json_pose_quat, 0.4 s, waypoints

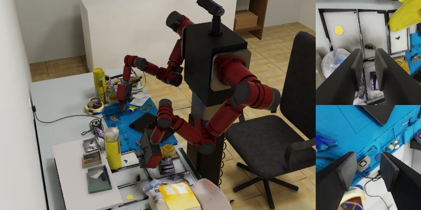R 426 -216 72, 27 31 -91, 49 77 41, 37. L 471 296 124, 27 -23 -94, -13 -97 20, 18. Camera 834 1470 1276, -29 -77 -56, -94 35 0
{"right": {"position": [0.426, -0.216, 0.072], "rotation": [0.089, 0.278, 0.937, 0.193], "gripper": 0.037}, "left": {"position": [0.471, 0.296, 0.124], "rotation": [0.108, 0.982, -0.050, 0.144], "gripper": 0.018}}

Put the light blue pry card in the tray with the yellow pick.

{"right": {"position": [0.405, -0.307, 0.055], "rotation": [0.076, 0.528, 0.836, 0.126], "gripper": 0.035}, "left": {"rotation": [0.107, 0.983, -0.050, 0.143]}}
